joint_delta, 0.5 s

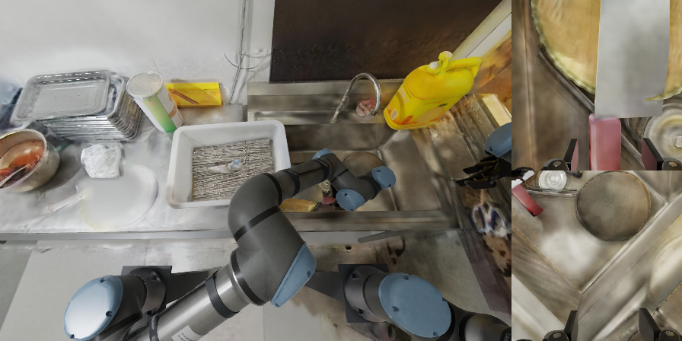R joints -125 -94 -117 -57 100 -80, 340 -699 131, 12 12 -99, 71 -71 0, 57. L joints -147 -160 -51 -68 100 216, 359 -355 -156, 7 22 -97, 99 -9 6, 60. Camera 80 -8 757, 42 0 -91, -1 -100 -1

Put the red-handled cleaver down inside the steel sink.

R500500500500500500501 L501507498496500500499
